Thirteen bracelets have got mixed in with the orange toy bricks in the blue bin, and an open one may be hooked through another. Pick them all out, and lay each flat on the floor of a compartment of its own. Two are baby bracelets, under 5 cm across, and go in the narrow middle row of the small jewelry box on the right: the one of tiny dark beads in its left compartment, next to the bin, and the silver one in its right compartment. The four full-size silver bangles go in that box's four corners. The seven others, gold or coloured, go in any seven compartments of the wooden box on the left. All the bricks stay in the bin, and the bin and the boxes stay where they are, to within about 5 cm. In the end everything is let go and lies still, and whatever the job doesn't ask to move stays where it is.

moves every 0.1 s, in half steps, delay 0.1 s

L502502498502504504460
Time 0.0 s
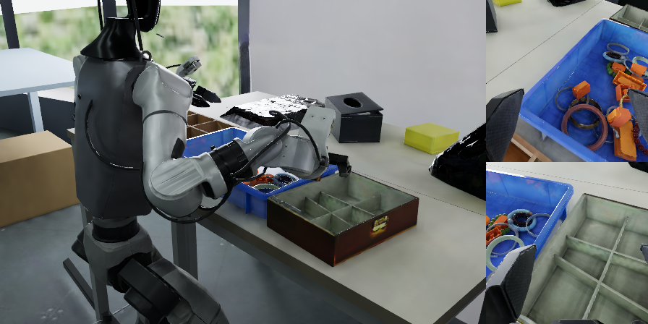C522 R536581448537544582590504457082e476569397 L481576542589533467470488406082e407570527

L502504498505510506460
L504510496511520513460
L506514495518528516477
L507520491527540523489
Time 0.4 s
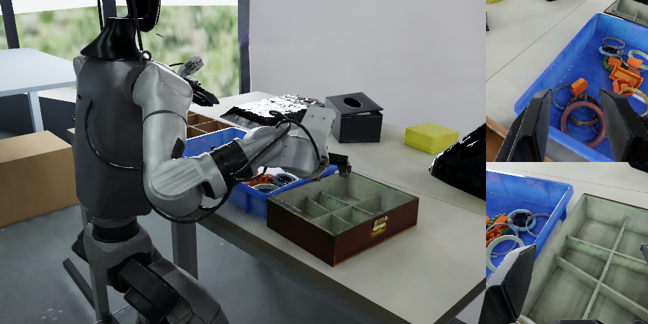C522 R536581448537544582590504457082e476569397 L482577541583539460460491409028e410567530

L507528489531550529500
L507536487540558532500
L507544487544562536500
L505546487552564533500
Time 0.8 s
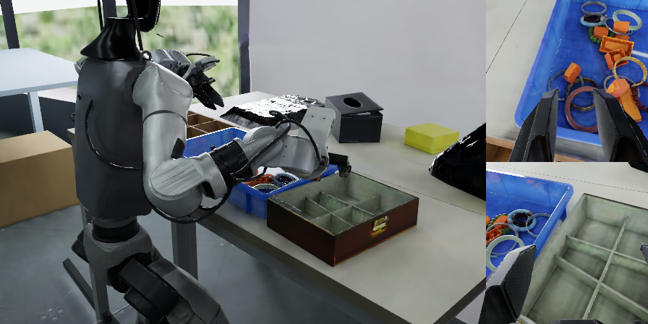C522 R536581448537544582590504457082e476569397 L484579539563558448436500423026e418561535

L505546489555564530500e562458514
L505544491559564522500e551460509
L507542491560564518500
L507540491557560510500
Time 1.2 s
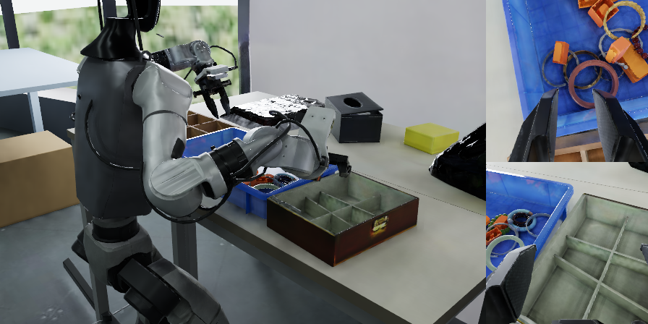C522 R536581448537544582590504457082e476569397 L487585537532582453411510456026e429555538

L511530493555556504500
L512522497546548499500
L514514495538540496500e514474503
L512508497528528495500e506470503
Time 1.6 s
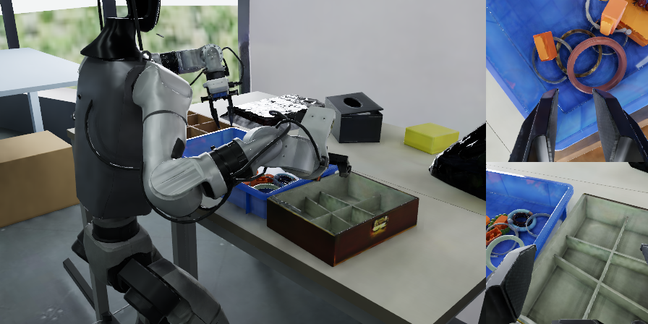C522 R536581448537544582590504457082e476569397 L488591535517594472402515491026e434554537

L508504495520520496500
L507502491506512497500
L508496497504504498500
L508492501
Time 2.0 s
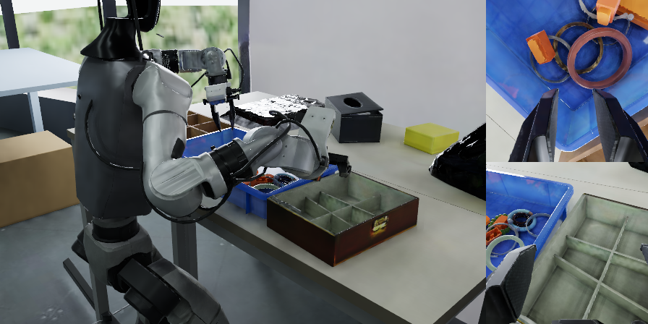C522 R536581448537544582590504457082e476569397 L488592534515597480401516504026e435551538

L508492501
L508490501
L508490501
L508490501
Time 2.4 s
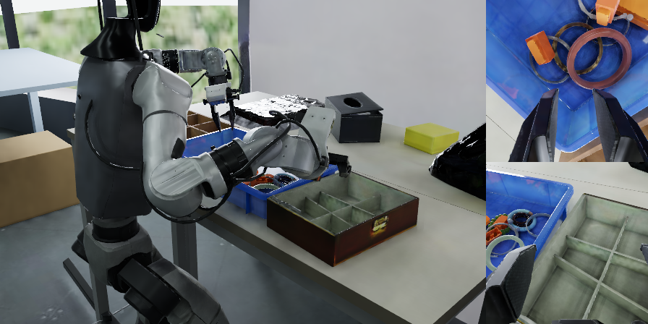C522 R536581448537544582590504457082e476569397 L488592534515597480401516504026e435551538

L508490501
L508490501
L508492501
L506494501
L504496502
L504496502
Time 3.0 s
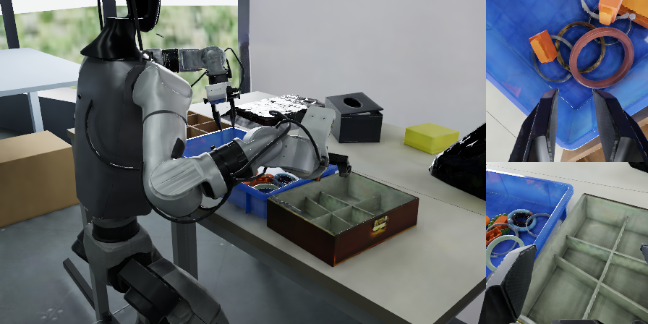C522 R536581448537544582590504457082e476569397 L489592534516597480401517504026e435550538

L504496502
L504496502
L504498500
L504498500
hold
L502498500
L502498500
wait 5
L502506500500496498500
L504514498500490498500
L503534494500484498500
L503550494500480500500
L505560491500484500500e500514498
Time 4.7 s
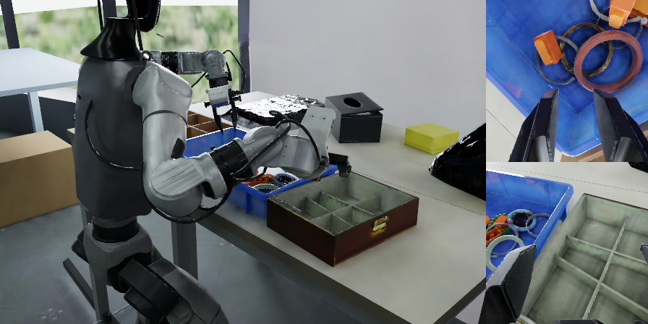C522 R536581448537544582590504457082e476569397 L490595534519596481402519498026e434552537

L509560491500488500500e506516495
L507552491500494502500
L507542493
L500530500
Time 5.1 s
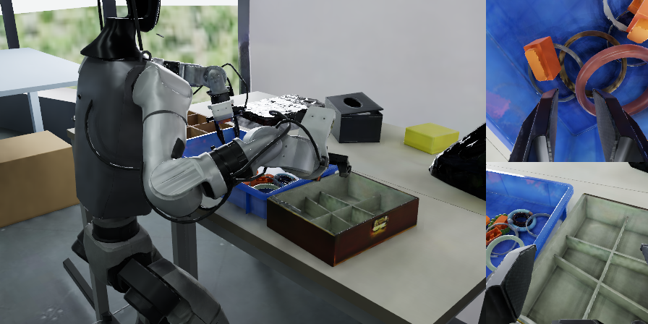C522 R536581448537544582590504457082e476569397 L492604532521596483402520491026e435555537

L498522500
L496514498
L496510498
L496508498498500502474
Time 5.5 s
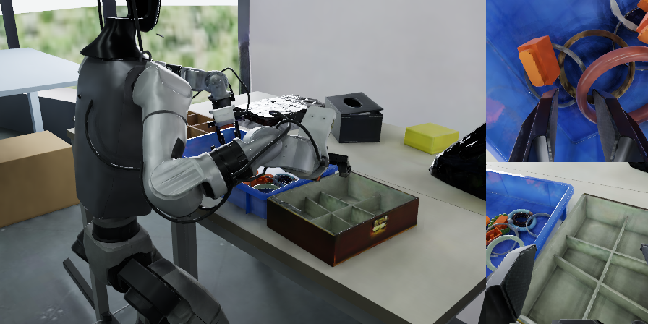C522 R536581448537544582590504457082e476569397 L493606532521596484402519491026e436556536

L496506498498500502474
L496506498498500502488
L496506498498500502491
L496506498498500502491
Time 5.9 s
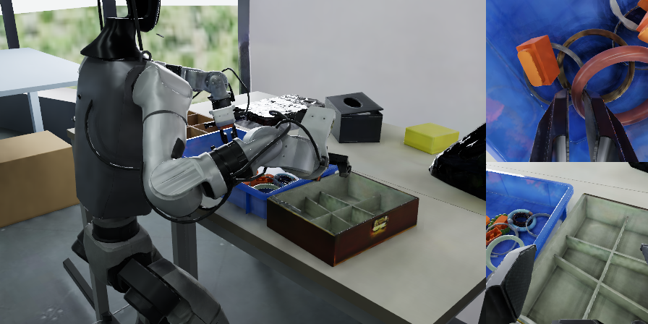C522 R536581448537544582590504457082e476569397 L493606532521596483402519491009e436556536

L496506498498500502491
L496506498
L496506498
L496500498
L496492498
L496470498
L498450498502500504491
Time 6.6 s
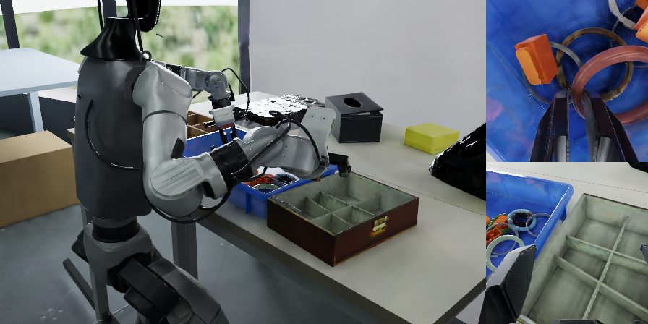C522 R536581448537544582590504457082e476569397 L492605533520597484402519491009e436554536

L500428496505500510491
L497420494510500515491
L495434494508498515491
L493454495505498514491
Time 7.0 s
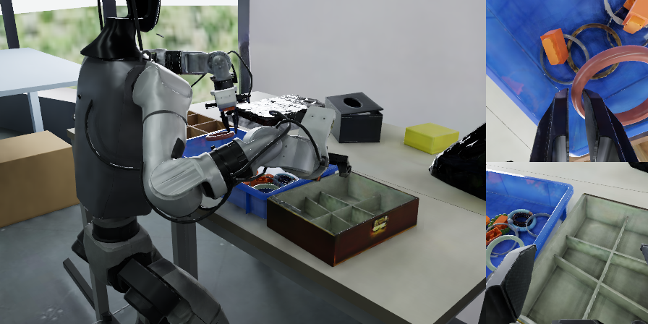C522 R536581448537544582590504457082e476569397 L493593533515598490401515493009e438549537

L493478495501498510491e508470499
L495492494e504476500
L494506497
L496508496
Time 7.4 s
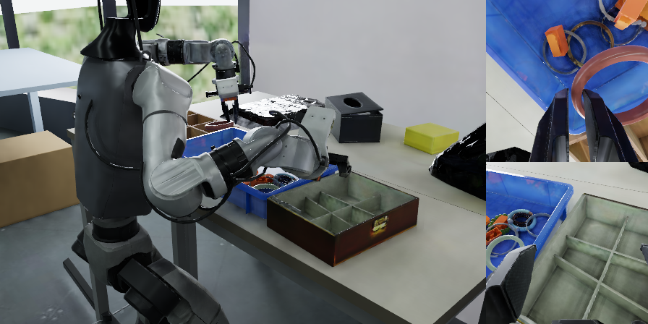C522 R536581448537544582590504457082e476569397 L492588533511599493401510492009e440544537

hold
hold
hold
R500502504496496500460 L490500505500500500491
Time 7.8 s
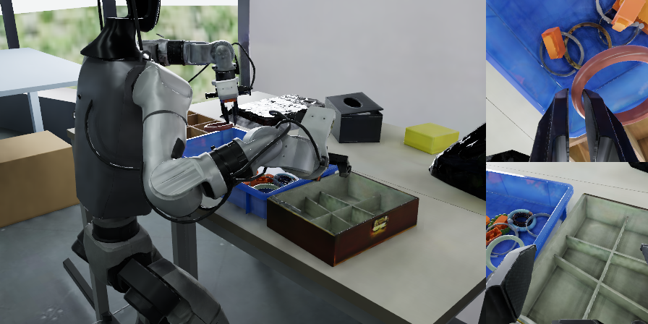C522 R536581448537544582590504457082e476569396 L492588532510599492401509492009e439544537

R499502510494492503460 L483502512502500500491
R498506520486482503460 L466504524506502499491
R499510528481474506473 L453510529508504501491
R498516538471464507486 L442510538512506501491e445480508
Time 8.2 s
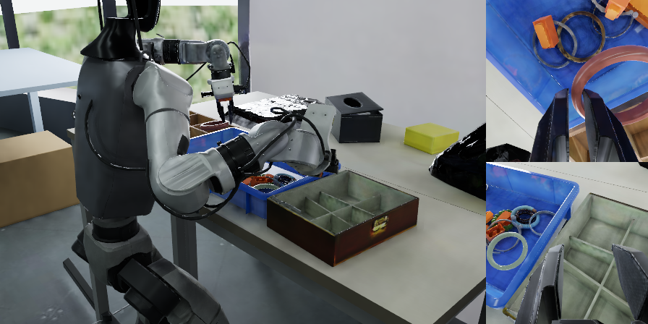C522 R536581452529550582594501466026e482565397 L487589537511599495401510491009e434543538

R499520546465458508500 L440512541514508501491e442476506
R498526555456450507500 L438514539512506503491
R496532559450444507500 L441516530508508503491
R497534563444438502500 L454512525508506501491
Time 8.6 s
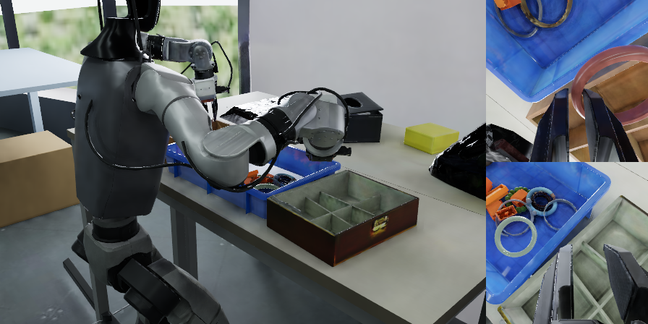C522 R536582464504569573600497498023e498556404 L476590544511599502401511494009e425540539

R496542559440438500500 L468510519506506501491
R495552551437438495500 L483508510
R499558546434438487500 L490508505
R503550546437438478500 L494508503
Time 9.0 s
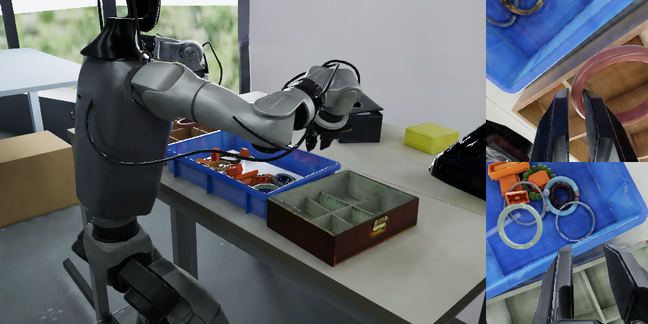C522 R535585476484585550593497535023e511550419 L473590546511599504401512497009e421539539

R511536547443438470500 L494506503
R514528541450446469500e515472601 L494506503
R514520541459450470500e503468590 L494506503
R513514531467460475500 L494506503
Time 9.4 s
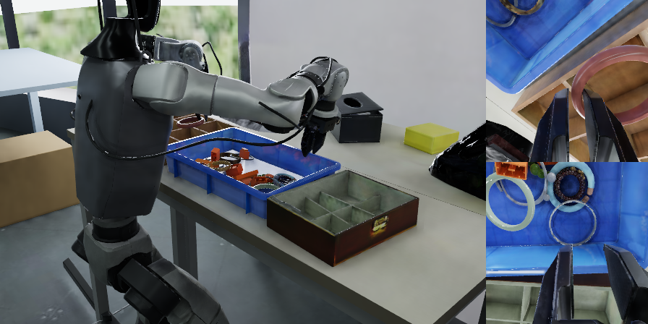C522 R534591486487598515573500569023e516549439 L473590546511599504401512497009e421539539

R511510529476466478500 L494506503
R514502521486476481500 L494506501
R512496519490482485500 L496504500
R509490513497492490500e498478516 L498502502
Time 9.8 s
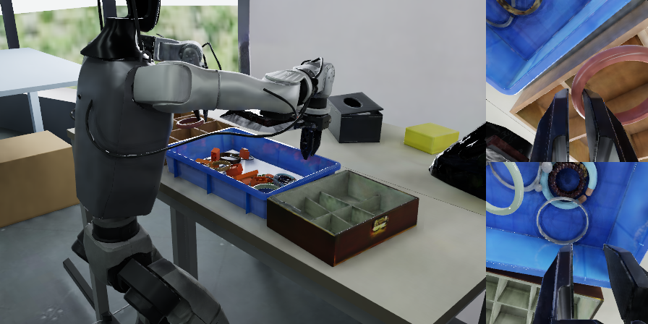C522 R535595490495600499558504582023e515547449 L472591546511599504401511497009e421539539

R509486511499496492500e499478510 L498502502
R503490506 L498502502
R503492506
R503488510
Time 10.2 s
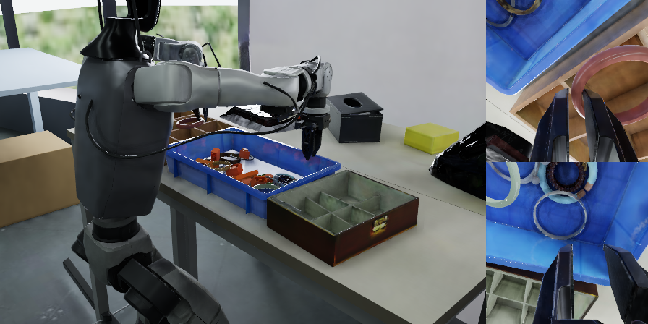C522 R536595490499600496555504583023e515545451 L472591547511599505401511497009e421539539

R505488508
R505488508
R503486510
R505486508
R505488508
R503488510
R505488508
R505486508
R505486508
R505488508
R505488508
R505488508
R505486508
R505488508
R503490508
R503490508
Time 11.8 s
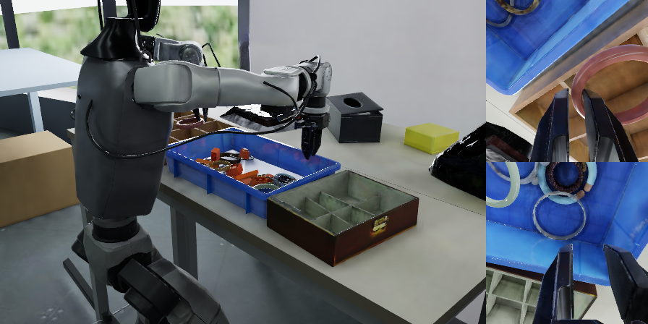C522 R536595491499600496555504583023e515545451 L472591547511599505401511497009e420539539

R503490508
R503490508
R503490508
R503490508
R503500508 L496504504
R501512506 L493508509
R498536504 L486514518
R498554504 L483518526
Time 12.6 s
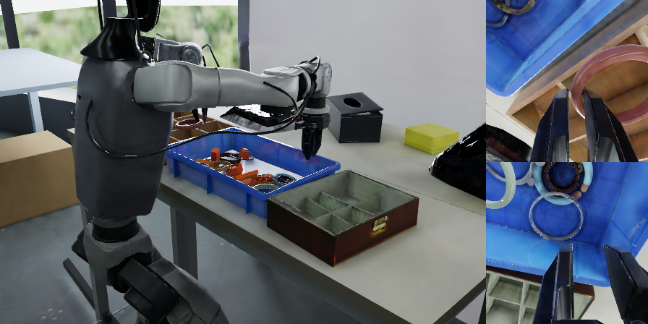C522 R536597491499600497555503583023e515547451 L471592548510599504401510497009e420540539

R500560504500502500500 L483526526
R504558504 L486534522
R506548501e493512513 L492544515
R506538499e495506511 L497550508
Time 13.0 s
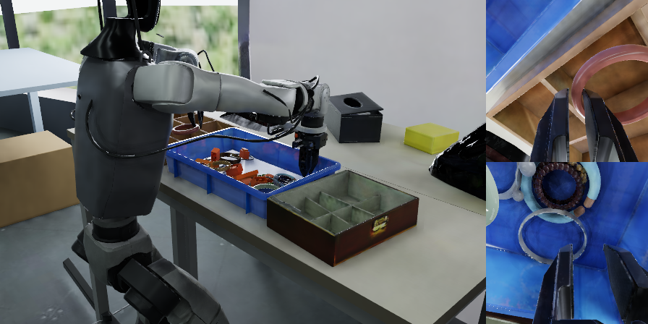C522 R535608492499600497556503583023e514551453 L468598551510599504401510497009e419542539

R502524500 L500546504
R500514504 L502540504
R500508500 L500528504
L500518504
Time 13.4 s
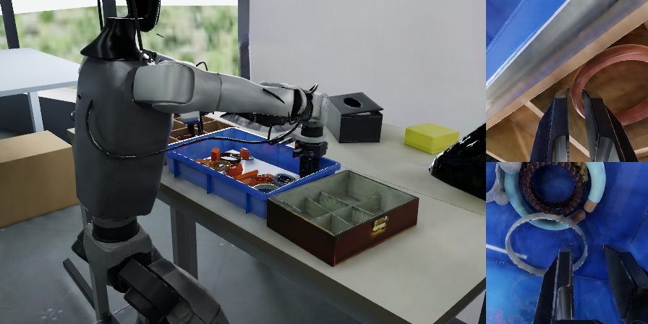C522 R535612491499600497556503583023e513552454 L468606551510599504401510498009e420544539

R500500502500498500477 L500508504
R502498500500500500477 L500504502
R500498500500500500490
hold
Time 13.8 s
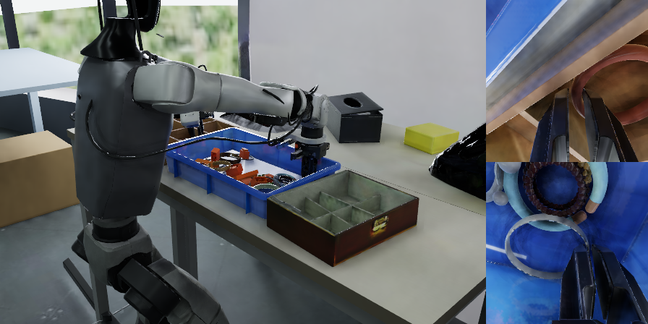C522 R535612491499600498556503583003e513552454 L468607551510599504401510498009e421545539

hold
hold
L500498502500500498514
L500498502500500498507
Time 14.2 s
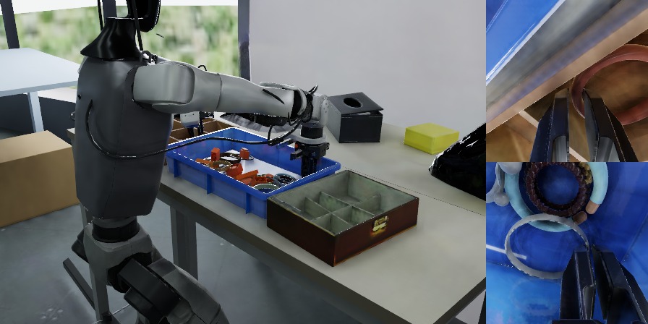C522 R535612491499600498556503583003e513552454 L468607552511599504401511498010e421545539

hold
hold
hold
hold
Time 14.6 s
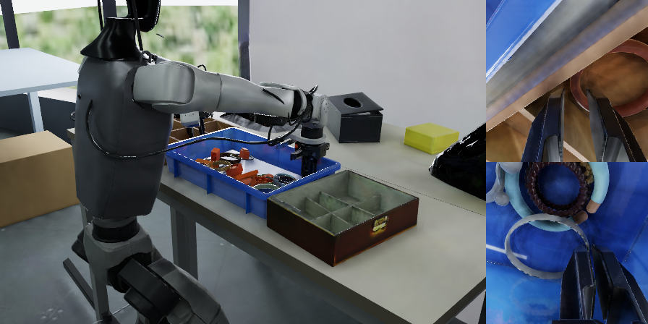C522 R535612491499600497556503583003e513552454 L468607552511599504401511498016e420545539

hold
R502492502
R502486502
R500466500 L500496500
R498448500 L500490500
R496428502 L500472498
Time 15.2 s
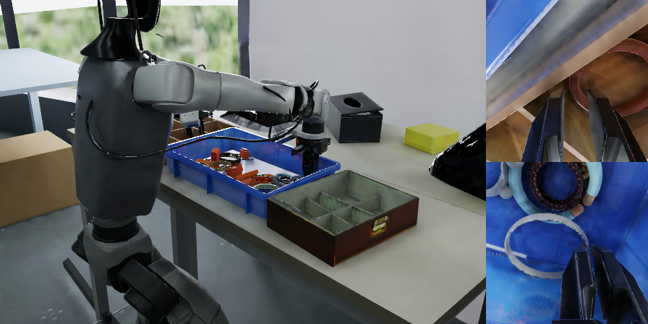C522 R536608491499600497556502583003e514550453 L468607552511599505401511497016e420545539

R494418503 L502454498
R494432501 L505438493
R494450501 L505430491
R494476501e498472502 L503440492
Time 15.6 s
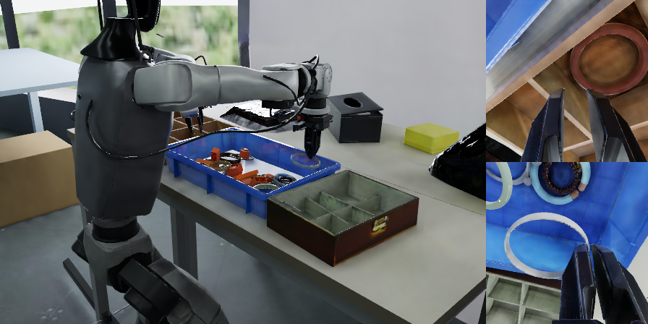C522 R536595491500600497556502583003e515543451 L467599553511599506401511497016e419542539

R496488502e498476504 L503454492
L503474492
R498508498 L505486493
L506494495
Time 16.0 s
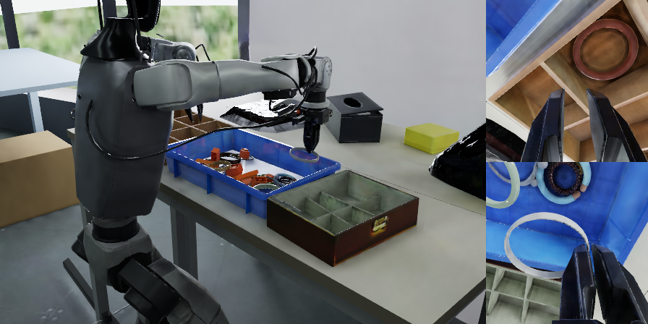C522 R536592491499600497556503583003e515540452 L467592553511599506401511497016e418539538

L506496495
L506496495
L506496495
L506496495
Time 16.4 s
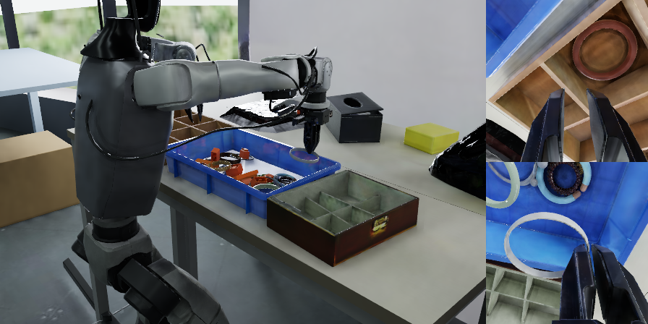C522 R536593491499600497556503583003e515540452 L467592553511599505401511497016e418539538

L506496495
L506496495
L505496493
L505496493
L506496495
L504496496
L506496495
L506496495
L506496495
L506496495
L506496495
L506496495
L506496495
L506496495
L504496496
L502498498
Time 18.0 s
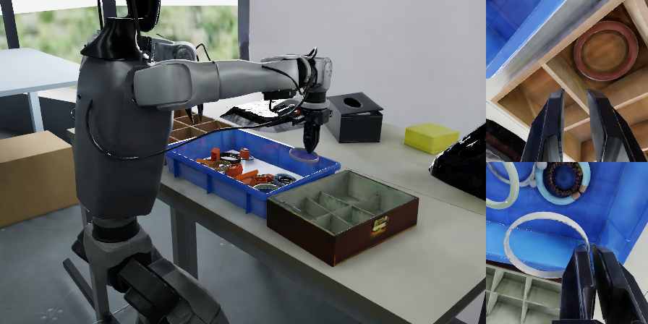C522 R536593492499600497556503583003e515540452 L468592552511599505401511497016e418539538

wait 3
R507498491502504498497 L509498489500500500506
R514498482502510498497 L514498480498500498506
R530496465505520493497 L530498457496502498500
R543496453507530491497 L540500439494504499500
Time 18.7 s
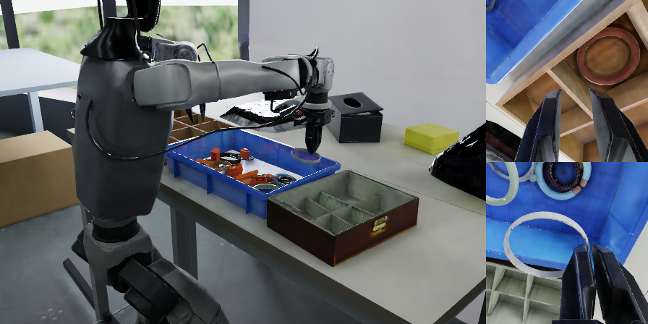C522 R538592489500600499560501580003e515539448 L470592549511599504401511498021e420540538

R561494433511542487497 L557500414492506497500
R570492422512550485497 L566498399492504497500
R586490404514562480497 L576498383490506497500
R596488397514568476497 L580498379490504497500
